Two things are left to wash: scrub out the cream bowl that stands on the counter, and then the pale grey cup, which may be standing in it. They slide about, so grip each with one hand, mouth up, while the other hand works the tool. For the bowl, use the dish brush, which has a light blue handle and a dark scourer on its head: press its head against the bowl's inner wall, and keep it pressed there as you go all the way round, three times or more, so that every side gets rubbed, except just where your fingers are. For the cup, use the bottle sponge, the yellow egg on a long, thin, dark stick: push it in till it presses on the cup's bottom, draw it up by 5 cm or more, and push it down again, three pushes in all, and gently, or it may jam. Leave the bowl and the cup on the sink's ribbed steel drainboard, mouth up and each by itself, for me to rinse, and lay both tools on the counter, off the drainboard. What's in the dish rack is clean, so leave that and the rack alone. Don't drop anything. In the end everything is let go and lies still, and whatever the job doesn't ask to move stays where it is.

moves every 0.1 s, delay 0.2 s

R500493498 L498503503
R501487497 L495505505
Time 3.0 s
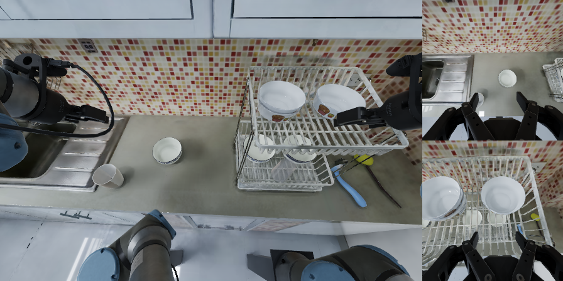C555 R592590318503588548600501493088 L407592326502588547600500496088

R508473488 L489513511500502499500
R516466481500500501500 L484518515501504499500
R531472469500501503500 L475526522502506499500
R542485464501501505500 L470530525502507499500
R547498460502501506500 L464534528503509498495
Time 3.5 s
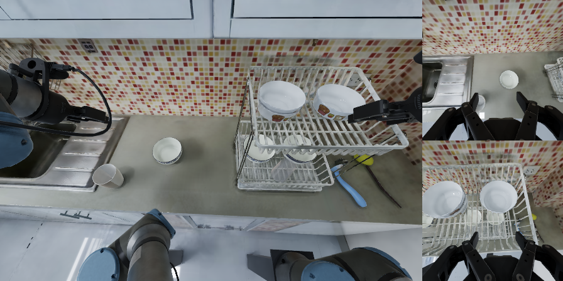C555 R597579311502588548600502493088 L401598332504587549600499492088

R544502461504501505500 L462536528504510498495
R541509463506501505487 L460536526505511498485
R539511465508500504487 L461536525505511498490
R540519469510500504478 L460536524506511498479
R539526473510499503490 L460536524508511498488
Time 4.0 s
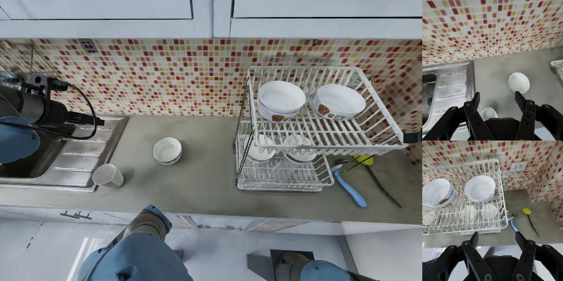C555 R617581293495584554599511492075 L384614344515584552597498476074

R539543485509498504482 L459535522509511499478
R536555495507496505490 L459535522509511499489
R531566507504493505486 L459535521509510500483
R526569511502491504494 L459535521510509500493
R523571514501489501494 L458534521511508501493
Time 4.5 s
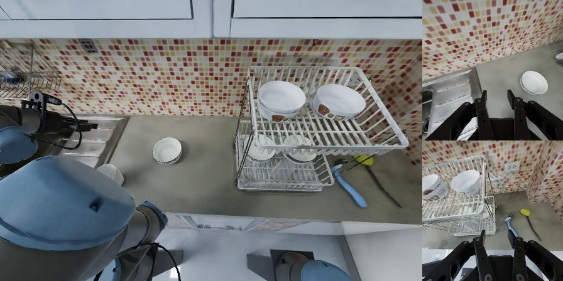C555 R634601287487576564598518498057 L366630355526576559591500459051

R522571514501488499500 L458535521511508501500
R522570514502485496500 L458535521510507501500
R522570514502484494500 L459535520510506501500
R522570513503483491500 L460535520510504502500
R520570512502483490500 L460536519509504502500
